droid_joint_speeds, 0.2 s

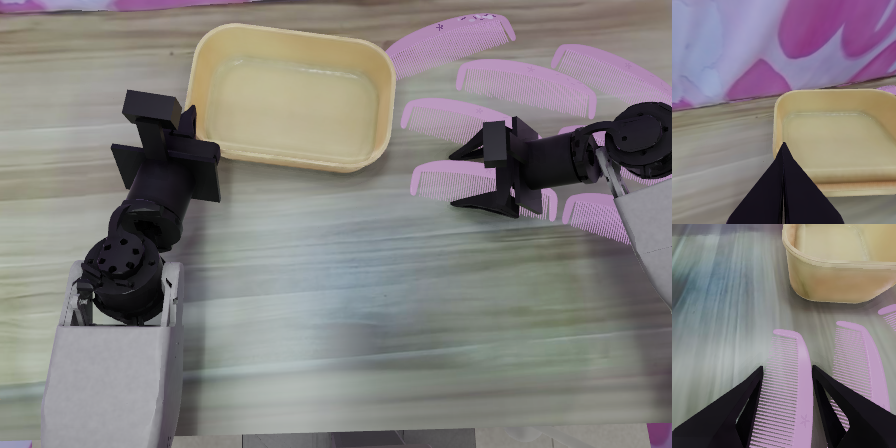R joints 2 -22 15 96 22 -14 75, 447 -95 13, 2 71 -70, 100 -6 -4, 58. L joints -21 9 0 -111 5 25 8, 509 230 79, 90 -15 -42, -17 -99 0, 0. Camera 287 100 624, 17 -5 -98, -3 -100 5

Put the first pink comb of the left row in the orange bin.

[-0.02, -0.01, -0.01, 0.10, -0.02, -0.09, 0.07, 0.48, 0.00, 0.00, 0.00, 0.00, 0.00, 0.00, 0.00, 1.00]
